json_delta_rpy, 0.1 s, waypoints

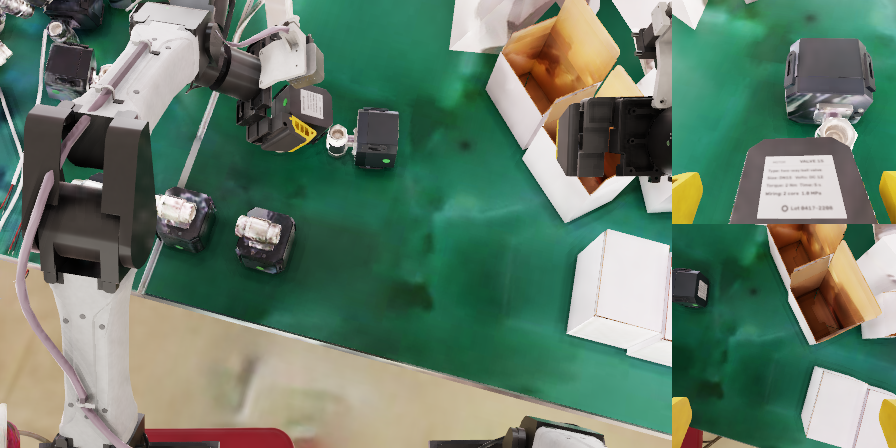R 279 -276 329, 50 -1 -87, 1 -100 2, 94. L 466 24 84, 5 -78 -63, -100 -3 -4, 91. Camera -11 4 864, 36 -2 -93, -1 -100 2

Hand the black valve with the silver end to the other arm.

{"right": {"position": {"x": -0.5, "y": 0.8, "z": -0.7}, "rotation": {"roll": 0.2, "pitch": -0.1, "yaw": -0.3}}, "left": {"position": {"x": -4.0, "y": 0.0, "z": -22.0}, "rotation": {"roll": 1.4, "pitch": 2.9, "yaw": 0.7}, "grip": 0.80}}
